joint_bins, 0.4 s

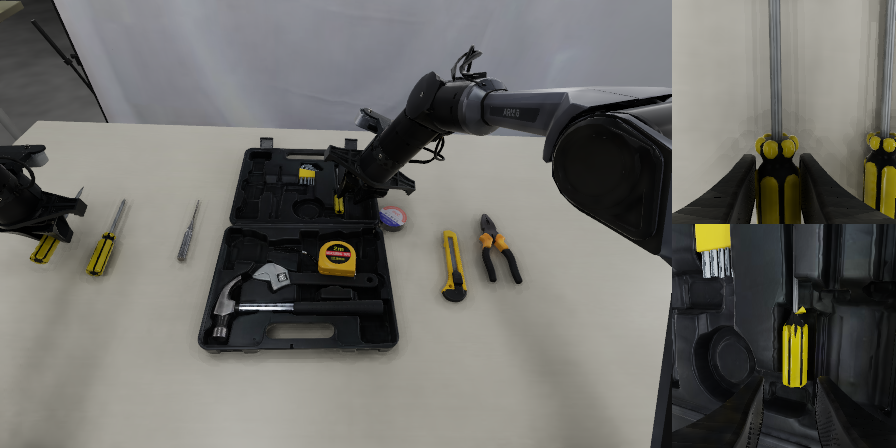R joints 10 129 -95 30 48 0, 454 -67 61, 17 43 -89, 2 -90 -43, 27. L joints 17 110 -66 -4 41 18, 362 408 40, 19 -1 -98, 8 -100 2, 22. Camera 17 -23 472, 66 -3 -75, 0 -100 4

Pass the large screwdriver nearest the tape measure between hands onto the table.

128 128 128 128 128 128 68 129 133 133 127 117 130 0
